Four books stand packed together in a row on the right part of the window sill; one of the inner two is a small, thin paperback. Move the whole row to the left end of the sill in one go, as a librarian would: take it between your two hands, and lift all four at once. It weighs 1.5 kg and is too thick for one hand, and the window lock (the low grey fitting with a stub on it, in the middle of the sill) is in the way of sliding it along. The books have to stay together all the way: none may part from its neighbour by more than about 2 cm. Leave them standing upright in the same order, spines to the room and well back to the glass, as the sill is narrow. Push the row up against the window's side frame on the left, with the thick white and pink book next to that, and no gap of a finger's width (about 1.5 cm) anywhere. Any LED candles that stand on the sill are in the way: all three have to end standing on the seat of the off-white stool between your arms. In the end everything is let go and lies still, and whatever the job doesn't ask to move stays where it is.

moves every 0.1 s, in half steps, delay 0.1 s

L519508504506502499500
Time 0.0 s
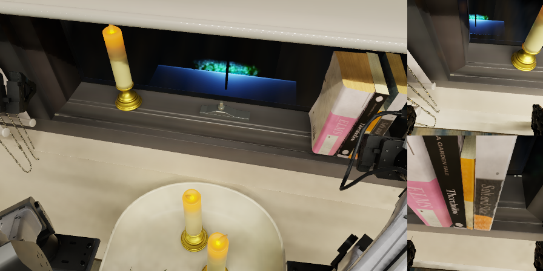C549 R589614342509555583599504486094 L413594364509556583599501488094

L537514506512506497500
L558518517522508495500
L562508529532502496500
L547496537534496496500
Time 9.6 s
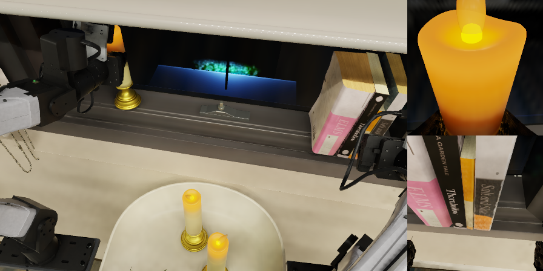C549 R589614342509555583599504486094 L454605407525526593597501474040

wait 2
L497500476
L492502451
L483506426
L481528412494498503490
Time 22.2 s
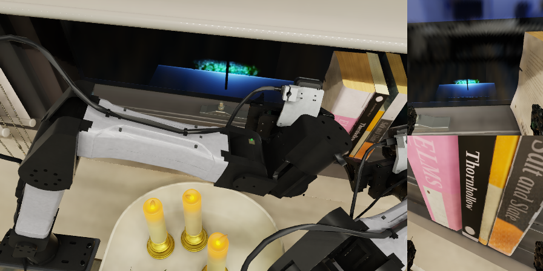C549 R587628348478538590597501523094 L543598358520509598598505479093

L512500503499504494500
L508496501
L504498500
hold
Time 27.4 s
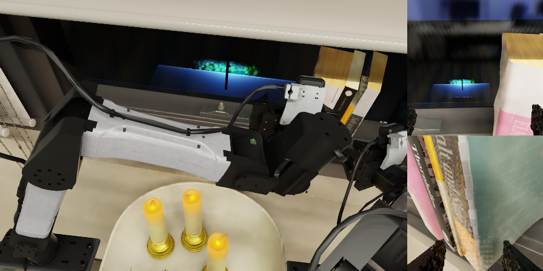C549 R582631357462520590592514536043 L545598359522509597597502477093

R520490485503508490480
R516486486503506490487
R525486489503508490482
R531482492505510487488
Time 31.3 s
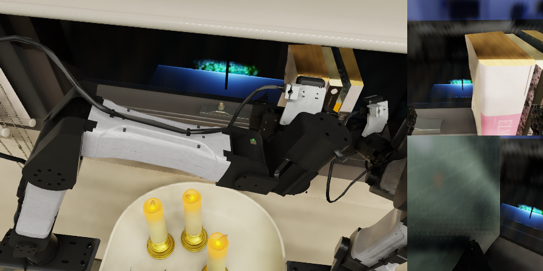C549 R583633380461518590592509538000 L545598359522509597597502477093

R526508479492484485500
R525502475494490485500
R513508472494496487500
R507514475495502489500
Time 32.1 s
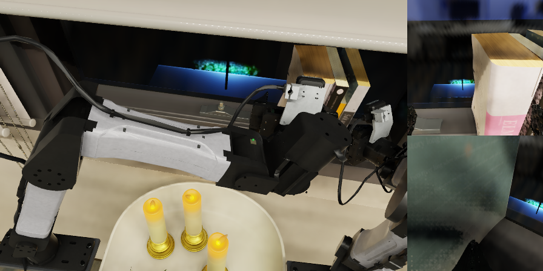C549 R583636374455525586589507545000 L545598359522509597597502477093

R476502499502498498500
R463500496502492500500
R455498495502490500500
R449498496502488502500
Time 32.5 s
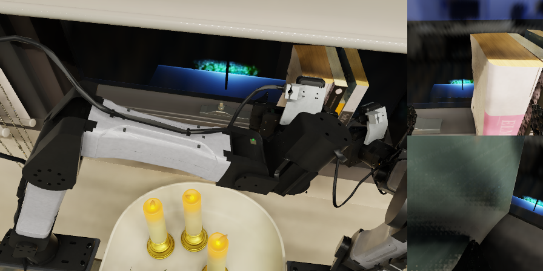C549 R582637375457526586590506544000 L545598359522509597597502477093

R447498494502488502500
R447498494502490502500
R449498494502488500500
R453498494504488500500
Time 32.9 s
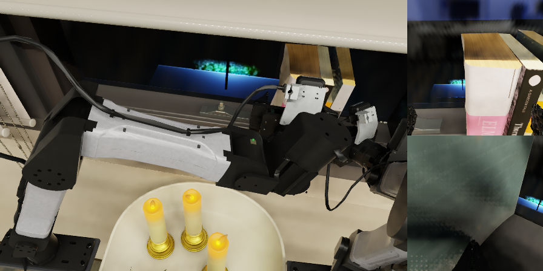C549 R576637375455526585589506546000 L545598359522509597597502477093

R461498495504490500500
R469498494504490502500
R485500496502496500500
R496500497502498498500
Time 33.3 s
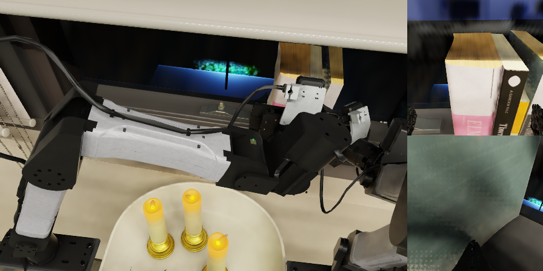C549 R573637375453526584588506547000 L545598359522509597597502477093

R500500498
R504498498502500498500
R510496497502502498500
R516496498
R518494498500502496500
R522494499502504496500
R521492504501506494500
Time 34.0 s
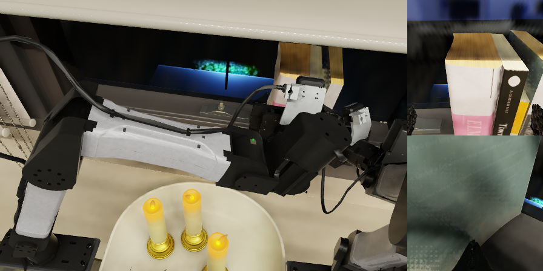C549 R573638374452526584587508548000 L545598359522509597597502477093

R521488508505506491500
R517486508505504491500
R517486508505504491500
R519486508505504491500
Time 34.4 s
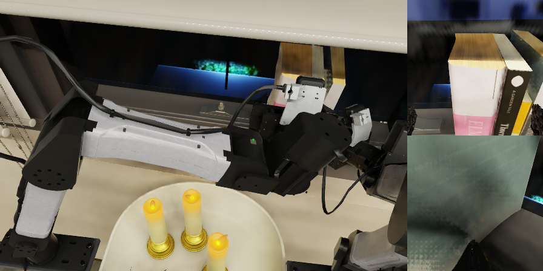C549 R573638374452527583587509548000 L545598359522509597597502477093

R519484510505506491500
R517486508505504491500
R511492505503504494500
R508500503
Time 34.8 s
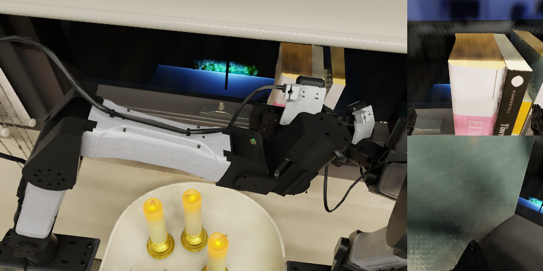C549 R575636374453526584588505548000 L545598359522509597597502477093

R506504501
R504504502
R504502502
hold
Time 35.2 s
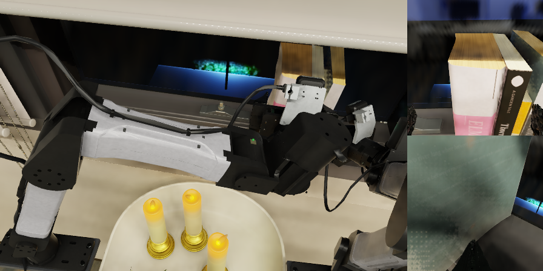C549 R575636375454527585588504547000 L545598359522509597597502477093

hold
hold
hold
hold
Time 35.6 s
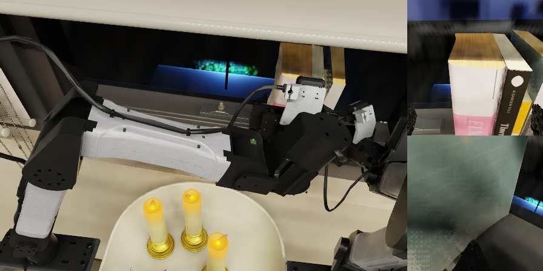C549 R576636375455527585589504546000 L545598359522509597597502477093

R494496481501496506500
R489494459499492508500
R485492441496494515500
R475502426490492519500
R466516419485492524500
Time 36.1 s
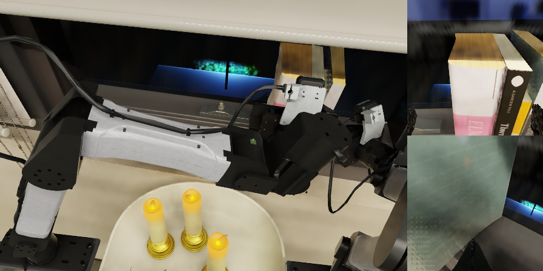C549 R577632371457524587590502544000 L545598359522509597597502477093

R464522418481492528500
R461524428480490531500
R458526439480488533500
R456526455480488535540
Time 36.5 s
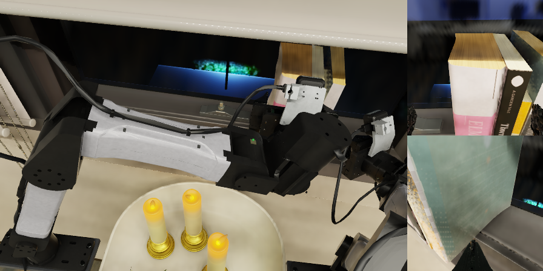C549 R576630361456524587590509543000 L545598359522509597597502477093

R460520467482488534540
R461514479484488532540
R464512486484488534540
R463508492486488534540
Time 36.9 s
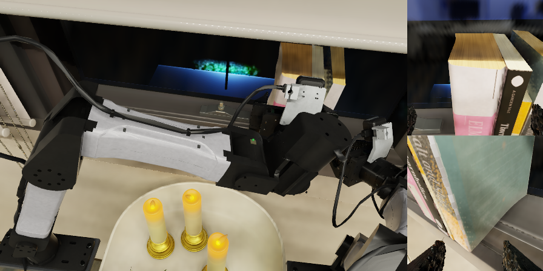C549 R573631358452524585588520544057 L545598359522509597597502477093

R463508494486486534526
R462506499488488532511
R466504500489490527500
R470506500493490523500
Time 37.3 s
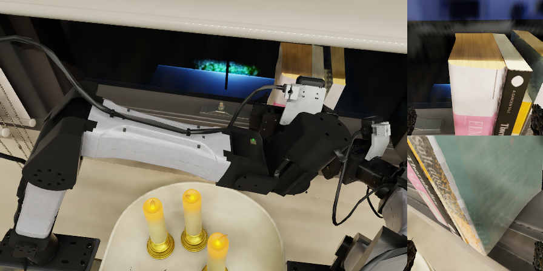C549 R570630358447523582583533545093 L545598359522509597597502477093

R476506501494492519500
R476508501494494517500
R476508499496494515500
R478508499495494513500
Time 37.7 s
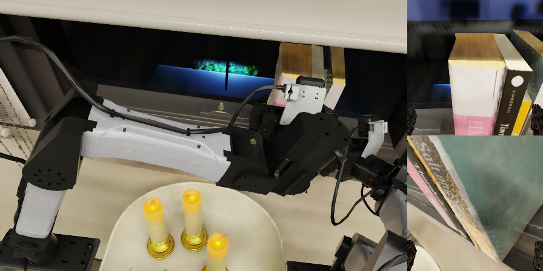C549 R567629358444521580580540546093 L545598359522509597597502477093

R486510500495496511500
R490510499497498506500
R494512499497498504500
R492514499
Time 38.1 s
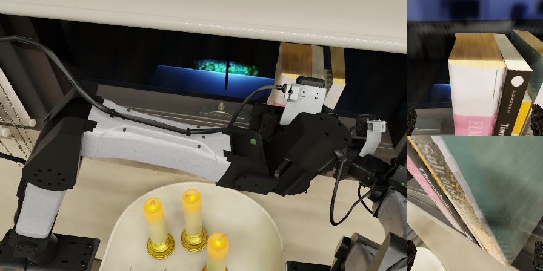C549 R566629359442520579578543546093 L545598359522509597597502477093

R492514499
R492514499
R496512498
R498506498
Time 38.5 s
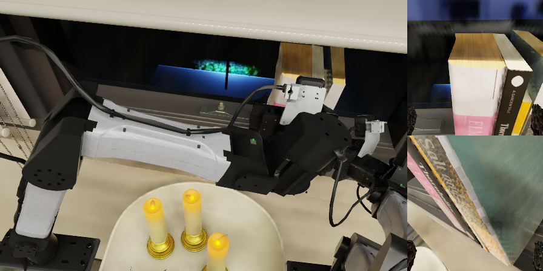C549 R565630358442520579577543546093 L545598359522509597597502477093

hold
hold
hold
hold
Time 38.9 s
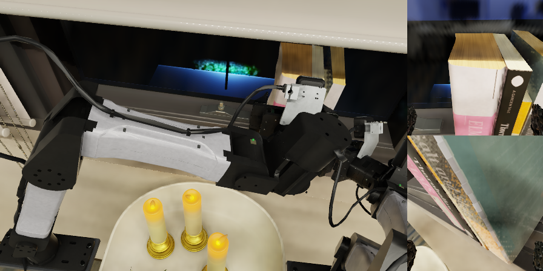C549 R565631358442520579577544546093 L545598359522509597597502477093

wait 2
R496498515 L507500507
R493498527500502502500 L512500515500502500500
R495496527 L514500514
R504494530502506500500 L518500518
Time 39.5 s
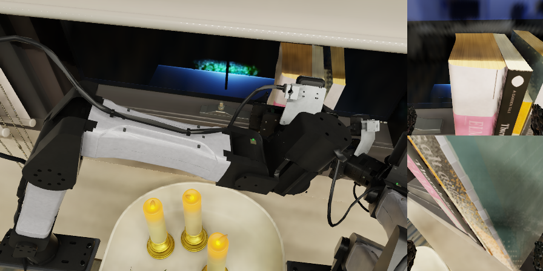C549 R563631360439520577575546547093 L545598359522509597597502478093

R510488531504508498500 L522500517500506498500
R508486531505506495500 L524496515500506496500
R508484529505506495500 L524490515499506494500
R510480531505506495500 L526490515499506494500
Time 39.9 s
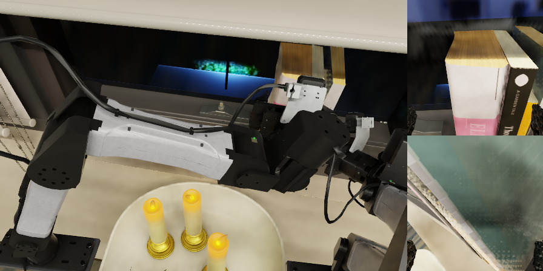C549 R562633363440521577575548546093 L546600361522509597597505478093

R514476531507506495500 L528490517499508492500
R514474533507506495500 L528488519499508492500
R516468530509506495500 L526486517499506492500
R513468527509504493500 L524486511499506492500
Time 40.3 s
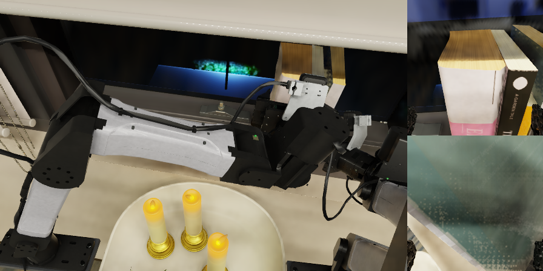C549 R562633365440522577575549544093 L547600363523510597597506476093

R513470523509504493500 L521486506499506492500
R510474519509504495500 L519488504499504492500
R510476517507504495500 L517488504499504492500
R510478515507502495500 L517488504499504492500
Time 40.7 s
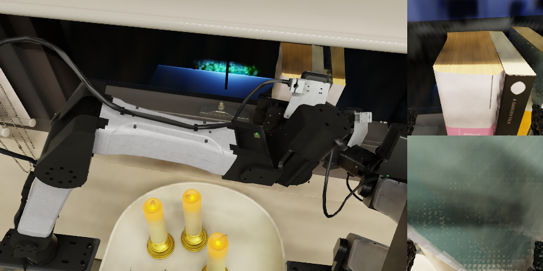C549 R563632366441521578576548544093 L548600363524510597597505476093

R510478513507502495500 L511492505499504494500
R507480511505502495500 L509496505
R505488507 L504496503
R504494503 L504498502
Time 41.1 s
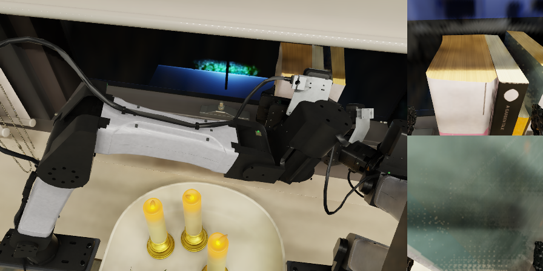C549 R564630368442520579577546545093 L550599364525510596597503474093

hold
hold
hold
hold
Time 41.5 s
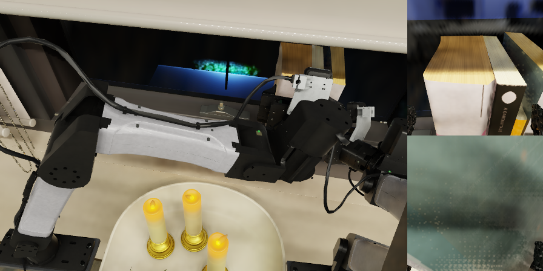C549 R564630368442520579577545545093 L550599364526510596597502474093

hold
hold
L499500506
L502500514
L503500528
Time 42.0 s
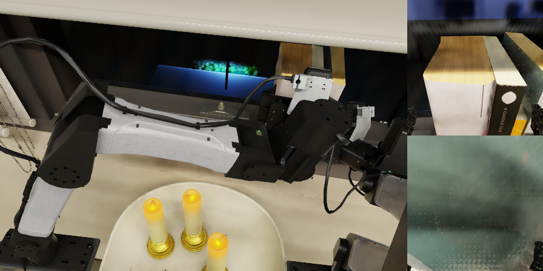C549 R564629368442520579577544545093 L550599364526510596597502474093

L507500537
L507500527
L509502525
L510500519
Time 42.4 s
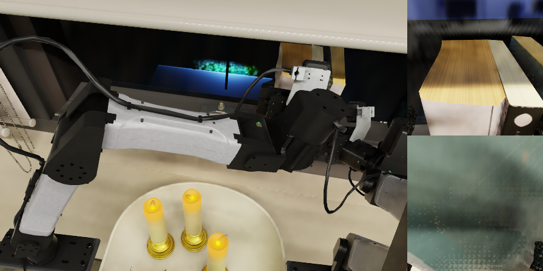C549 R564630368442520579577545545093 L551599370525510596597502475093

L508500519
L506500517
L506500515
L508500513
